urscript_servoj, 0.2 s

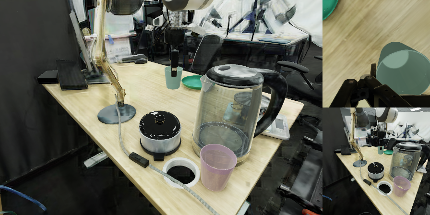R joints 10 29 -7 -97 5 126 -46, 671 47 135, 1 0 -100, -73 68 -1, 74. Camera 204 530 349, 65 -58 -49, -67 -74 -2
servoj([0.1785, 0.5048, -0.1237, -1.6955, 0.0882, 2.1946, -0.7948])
rq_move(40)

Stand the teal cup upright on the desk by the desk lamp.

servoj([0.1837, 0.6046, -0.1137, -1.5938, 0.0987, 2.1844, -0.7673])
rq_move(156)
